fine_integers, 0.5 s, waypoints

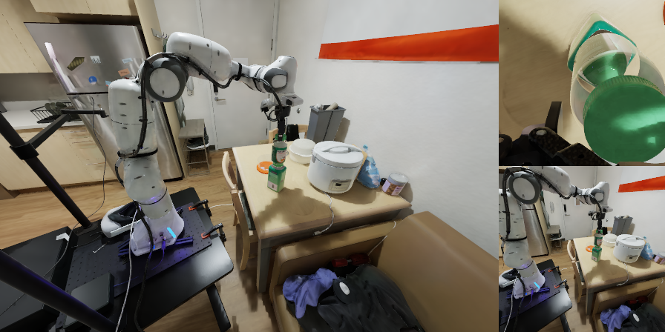R 623 -42 343, 0 0 -100, 66 75 0, 86. Camera 62 -611 695, 45 69 -56, 84 -55 0
62315,-4236,34288,11072,29366,21,8615

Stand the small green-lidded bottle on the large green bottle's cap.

62065,-4064,37515,11078,29369,19,8760
